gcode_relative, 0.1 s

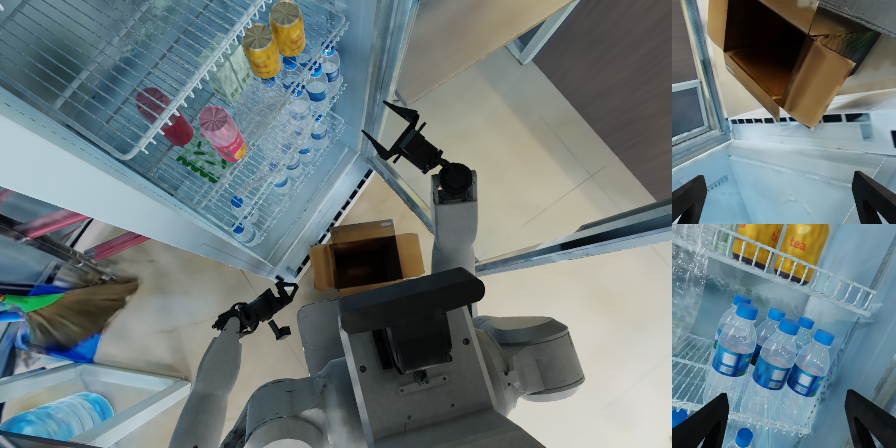R 520 -93 984, 77 62 13, 55 -76 35, 71. L 228 222 592, 24 -64 -73, -23 69 -68, 89. Camera 169 86 1746, 19 -5 -98, -25 -97 0

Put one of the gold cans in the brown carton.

T1 G91 G1 X13.0 Y9.6 Z21.1 A4.5 B-0.2 C1.5 S71.9
T2 G91 G1 X-6.3 Y-0.2 Z-13.3 A-2.0 B0.1 C-0.6 S88.8
